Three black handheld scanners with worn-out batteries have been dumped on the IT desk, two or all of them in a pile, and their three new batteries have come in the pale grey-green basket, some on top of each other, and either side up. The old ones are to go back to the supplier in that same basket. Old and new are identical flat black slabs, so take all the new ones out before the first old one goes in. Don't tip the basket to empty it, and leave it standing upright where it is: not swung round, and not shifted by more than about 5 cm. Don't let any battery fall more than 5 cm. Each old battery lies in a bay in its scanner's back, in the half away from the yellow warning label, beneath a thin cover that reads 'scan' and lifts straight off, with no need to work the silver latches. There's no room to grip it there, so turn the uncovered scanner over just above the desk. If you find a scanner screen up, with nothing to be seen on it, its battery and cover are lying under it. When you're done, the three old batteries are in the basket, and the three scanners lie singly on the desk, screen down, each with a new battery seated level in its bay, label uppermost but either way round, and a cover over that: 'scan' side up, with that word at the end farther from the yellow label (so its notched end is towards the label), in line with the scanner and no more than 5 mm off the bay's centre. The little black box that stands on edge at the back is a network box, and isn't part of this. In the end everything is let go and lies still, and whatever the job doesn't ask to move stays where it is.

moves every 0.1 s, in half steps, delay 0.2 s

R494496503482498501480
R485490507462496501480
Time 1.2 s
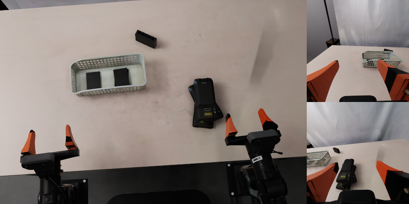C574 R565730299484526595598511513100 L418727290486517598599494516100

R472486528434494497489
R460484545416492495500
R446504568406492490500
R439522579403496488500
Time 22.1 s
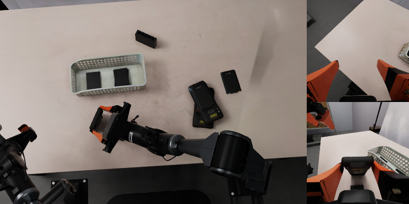C574 R451744300418543538539494592074 L385736282460583540571500570100

R438462523463488441490
R452426520480498452490
R471394516495504463490
R501360512505504482490
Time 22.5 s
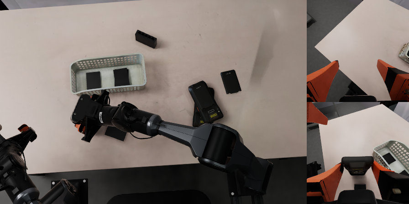C574 R439740304437575519533504594074 L385736282460583540571500570100

R521338510512502495490
R571392518520494482490
R610450525527486466490
R640500530530480454490
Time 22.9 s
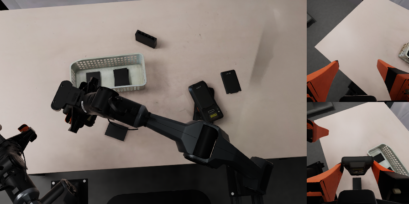C574 R439723307449583521535498594074 L385736282460583540571500570100

R652520533530478450490
R654522525528476454490
R653520517524474456490
R650518508522472458490
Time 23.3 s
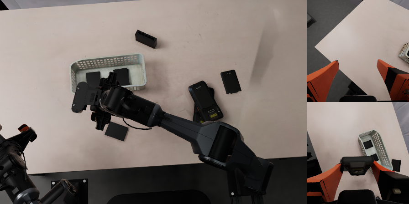C574 R464727311474592528520477595074 L385736282460583540571500570100

R646518504519470461490
R646518500517470461490
R647520496513470461490
R647520492511468461490
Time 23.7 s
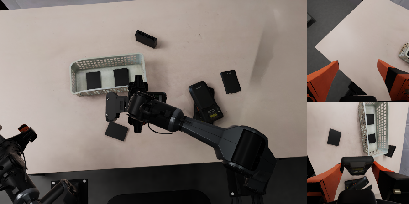C574 R487733310493595532501468595074 L385736282460583540571500570100

R647522488509468463490
R648524482507468462490
R646526478505468462490
R647528474501466460490
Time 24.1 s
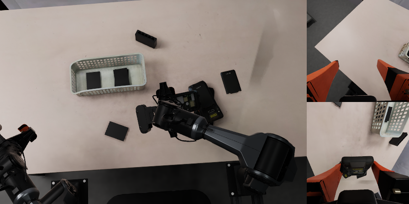C574 R516740307512593535476468592074 L385736282460583540571500570100

R647530472499466460490
R647530468497466462490
R645532466495466461490
R646534462493466461490
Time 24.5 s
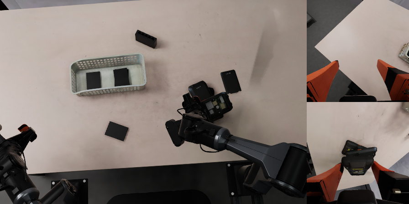C574 R540746302527589537454478586074 L385736282460583540571500570100

R644538460491466461490
R621562464493470465490
R601584468492474471490
R558582483497482486490
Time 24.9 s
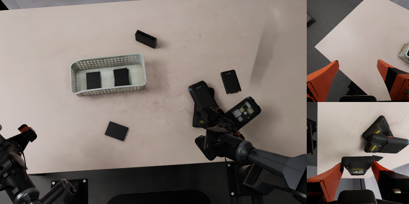C574 R564753294540584537437495578074 L385736282460583540571500570100

R525572494499490494490
R504542502
R500518502
R504504500
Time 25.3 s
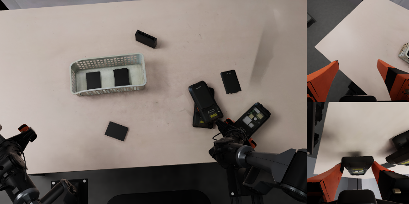C574 R571764292543582539432501573074 L385736282460583540571500570100

R508500497
R510500497
R510500497
R508498499
R504498500
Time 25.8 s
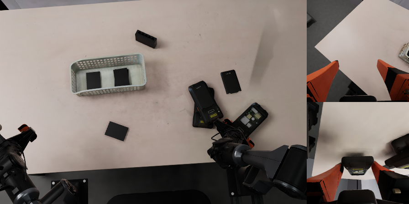C574 R571766292542582539431500573074 L385736282460583540571500570100

hold
hold
hold
hold
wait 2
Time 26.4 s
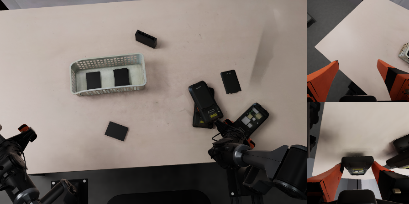C574 R571766292543582539432501573074 L385736282460583540571500570100

hold
hold
R500512500 L506492523498504498468
R500524500500500502490 L510484547497510494468
R498528500 L525476586493518487481
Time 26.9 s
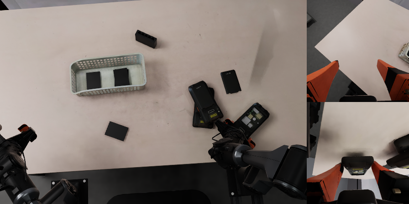C574 R572766292543581539431502573074 L386736283461583540571500570088

R496528498 L537474613489526483500
R496518498 L557480631488528481500
R496510498 L571486634485528483500
R496506496 L588500630483526485500
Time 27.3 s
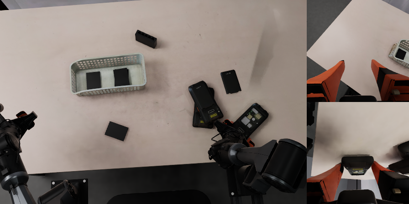C574 R572770293543581540431501572074 L390732300473588540580497560069

R498504496 L594504622481526486500
R498504496500502502517 L605514611481524488500
R498504496500502502517 L614520602481522490500
R498504496500500502513 L623528588481522492500
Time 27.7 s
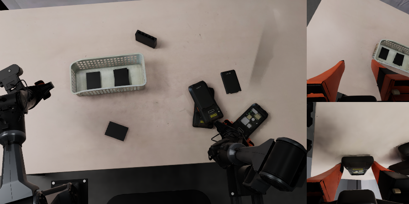C574 R572770293543581540431501573076 L405733322487593535588495547069

R498504498 L630534579480520494500
R500486498 L635540565482520499500
R500470498498502502500 L638542556482520501500
R500458498 L641546542482520501500
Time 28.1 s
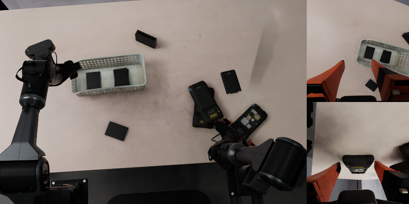C574 R572770293543581540431501573089 L423737336494596527593495537069

R500454498 L642550532484518503500
R498466500 L639552518484518503500
R498480500 L638554509484516505500
R498490502 L608544501488512505500
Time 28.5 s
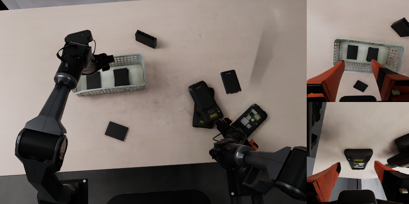C574 R572764292543581539431501573089 L450747345498598518597498525069

R496494502 L583534495492510505500
R496494504 L545518492496506504500
R496496504 L514504495
R496496502
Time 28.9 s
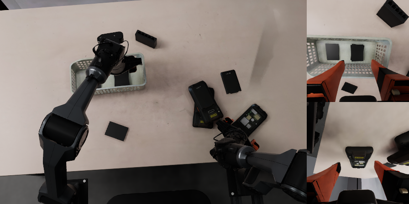C574 R572763292543581539431502573089 L466753345498599513598500518069

L498496498
L496496498
L496498498
L498498498
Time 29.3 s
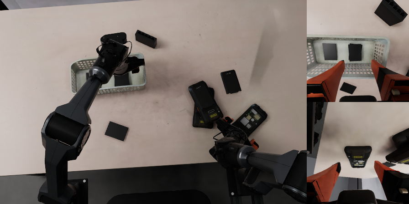C574 R572763292543582539432501574089 L467754345498599513598500518069

hold
hold
hold
hold
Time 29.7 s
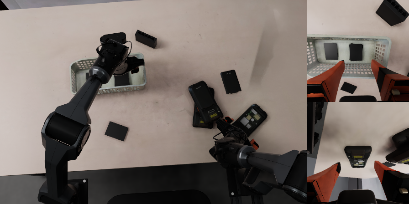C574 R572763292543582539432501574089 L466754345497599512598501518069

L492518505500498500500
L485536511
L485564509
L485586511500496500500
L491592507
L498588506
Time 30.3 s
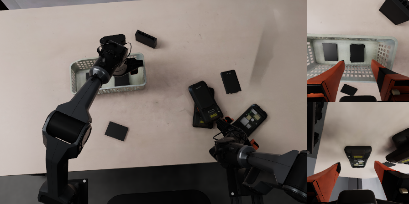C574 R572763292543582539432501574089 L465759345496599511598502519069

L500564506
L500546506
L500524506
L500512504
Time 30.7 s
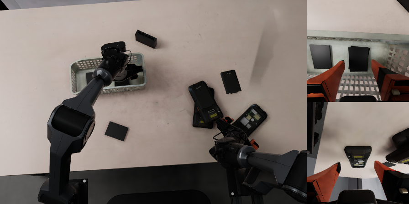C574 R572763292543582539432501574089 L464771345495599511598502520069

L500508502
L500506502
L498508502
L498506502
L498506500
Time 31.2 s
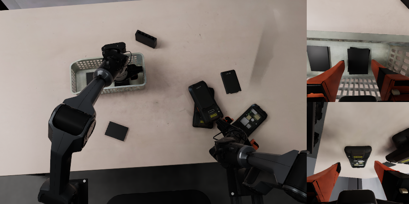C574 R572763292543582539432501574089 L464773346496599511598502520069

L498504500
hold
hold
hold
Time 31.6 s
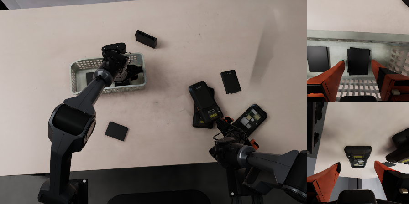C574 R572763292543582539432501574089 L465774346496599512598502520069

L498502500
L500504500
hold
hold
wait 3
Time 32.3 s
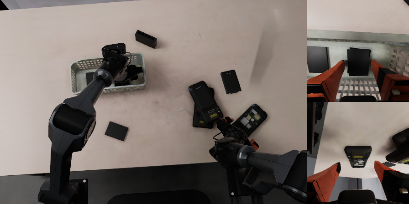C574 R572763292543582539432501574089 L464774346496599512598502520069

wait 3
L500500500500502500463
L500500500500502500463
L500500500500502500477
L500500500500502500481
L500500500500502500481
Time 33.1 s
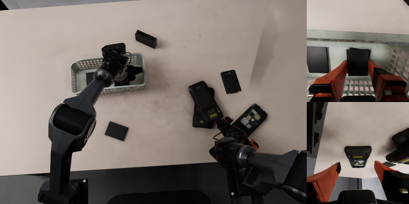C574 R572763292543582539432501574089 L464774346496599512598502520052

L500500500500500500481
L498484500
L498468498
L498456498
L498446500
L500452502
L500464504
L502474504
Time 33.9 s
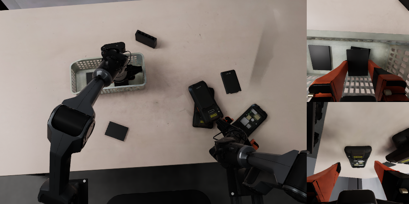C574 R572763292543582539432501574089 L464770346496599511598502520052

L502480502
L502480504
L502480504
L502482504
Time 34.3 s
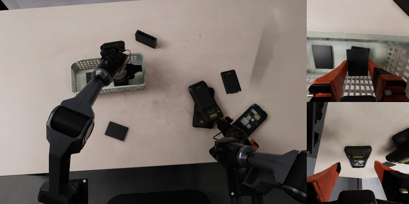C574 R572763292543582539432501574089 L464770346496599511598502520052

L502488502
L502494500
hold
hold
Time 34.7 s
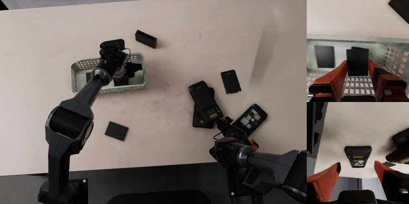C574 R572763292543582539432501574089 L464767346496599512598502520052

hold
R500484494500510504506 L500476500
R499468486499520508506 L500452500
R501472486500518506500 L500458500
R505484488498510502500 L500474500
R506496495 L498494498
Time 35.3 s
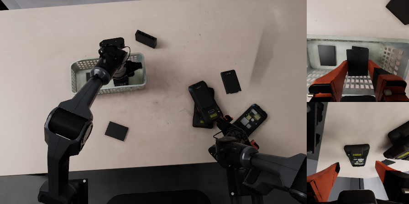C574 R571760292542583537436498577094 L464763346496599512598502520052

hold
hold
hold
R490492505503512508500 L500480498
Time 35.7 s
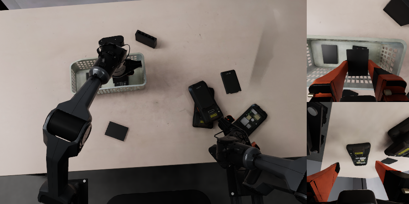C574 R571759291543583536439498579094 L464761346496599512598502520052

R477484508511524517500 L498458498
R455468516519544536500 L503440510521492494490
R440456521524560550500 L508432521545486488490
R432442524525572560500 L523438518566482473490
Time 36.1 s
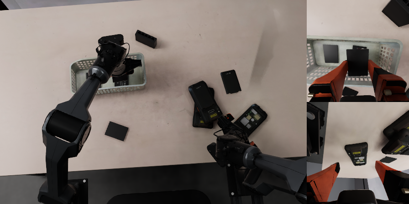C574 R569757291541584535444493583094 L464758346496599513598502520052

R430434524525574564500 L535444515579482462490
R436422517519576566500 L557444487579492446490
R441412511512576569500 L571438464574502436490
R444414503504578569500 L580432430562514427490
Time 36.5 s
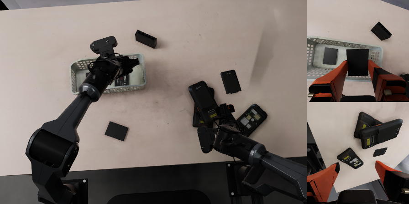C574 R558748295525590535484468593094 L465748347506590544594481527052

R444418499499580566500 L584428405553520422490
R443432491491582563500 L578432384538526423490
R443442487485582561500 L575438372526532424490
R441456481475584556500 L568444361516536429490
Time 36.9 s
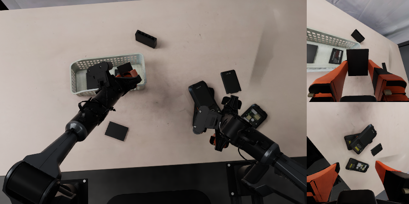C574 R548733296503595530542471586094 L477739333540559570577437509052

R442466477469584556500 L558448354510538433490
R442480471462582551500 L547452349503538436490
R443492467456580549500 L537454347501538438490
R443506465448578546500 L526458350497538444490
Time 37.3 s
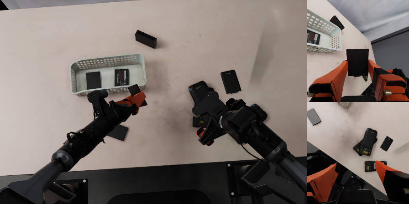C574 R539726293485597519581501559094 L485732311569535564550414493052

R443514463442576543500 L518460355494538447490
R443524461436574541500 L512466383493532457490
R445532459433572539500 L510474408493524467490
R442520469431570536500 L507480444496516480490
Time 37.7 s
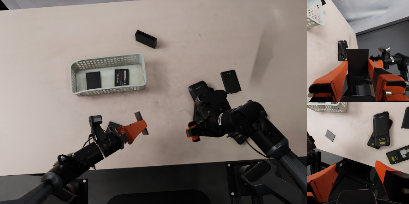C574 R532726288468595503593530522094 L488728292584517551526404490052

R440508479431570534500 L506488470497510488490
R440492495431570534500 L505492486499506492490
R442486503429570534500 L505494488500504494490
R444480517429570534500 L505496488498504496490
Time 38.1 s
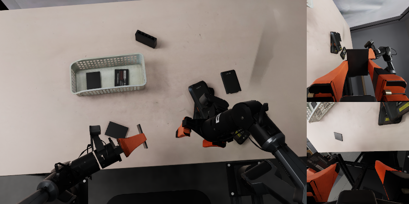C574 R523728283448584485584547472094 L489725284589510545516402490052

R448474526429570534500 L503498490
R453470538427568536500 L502498494
R454466546425568536500 L502498496
R436468525435544535500 L502498496
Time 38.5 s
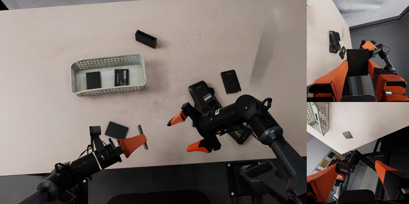C574 R515724287424562482551540424094 L489725283589509544515402490052

R416470499445522536500
R419480479464504527500
R430492472476496518500
R459502483487496509500
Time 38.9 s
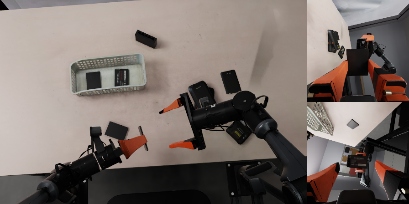C574 R504718289410540481530522407094 L489724282590508543513401490052

R481508492494498503500
R492508501
R496510502
R498510502
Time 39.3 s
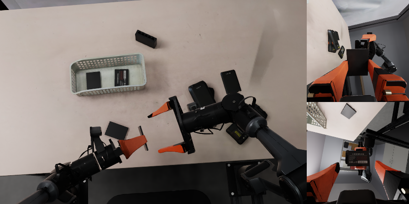C574 R499717286409535477531520407094 L489724283590508543513401490052

R498510502
R498508500
R498506500
R500504500
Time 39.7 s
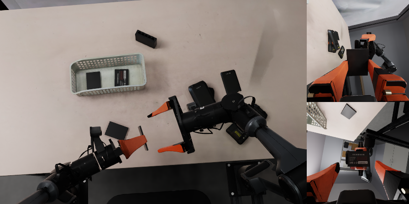C574 R499718286409535477531519407094 L489724283590508543513401490052

hold
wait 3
R486504495498502498500
R473508490
R461512487496504498500
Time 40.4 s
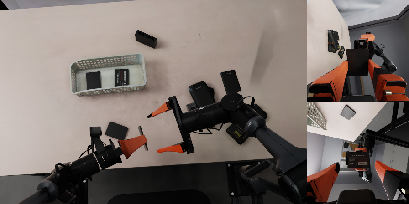C574 R498719286409536477531518407094 L489724283590508543513401490052

R457512486496504498500
R461512489
R466510493
R480504498
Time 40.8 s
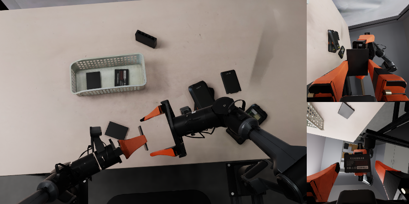C574 R493721284410537477530517406094 L489725283590508543513401490052

R490498501
R496494502
R496494502
R496494502
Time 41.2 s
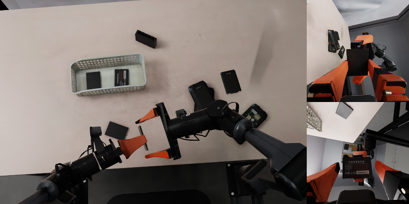C574 R490722283410537478530515406094 L489725283590508544513401490052

R496494502
R498494502502500502460
R498494502502500502460
R500496502500500502472
R500498500500500500482
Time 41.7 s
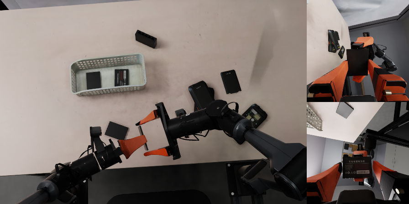C574 R490722283410537478529516406072 L489725282590508543514401490052

R500498500500500500482
R500498500500500500482
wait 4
L500500500500500500517
L500500500500500500517
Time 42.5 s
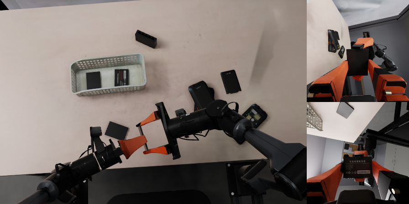C574 R490722283410537478529516406072 L489725283590508543513401490052

L500500500502500500514
hold
hold
hold
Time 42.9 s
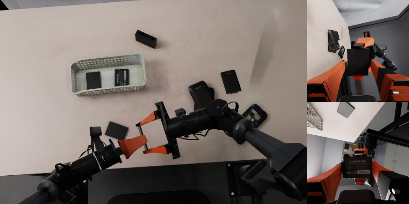C574 R489722283410537478529517406072 L489725283590508544514401491067

hold
hold
hold
R522494504 L486498495
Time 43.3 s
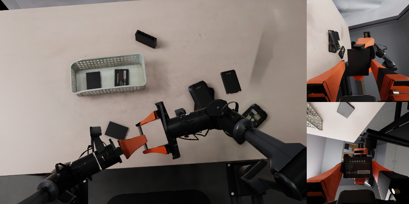C574 R489722283410537478529517406072 L489725283590508544514401490067

R544486508 L475500490
R571496520514496495490 L467498481
R586512527531490491490 L468498473
R593546538556482481490 L476476478500500498500
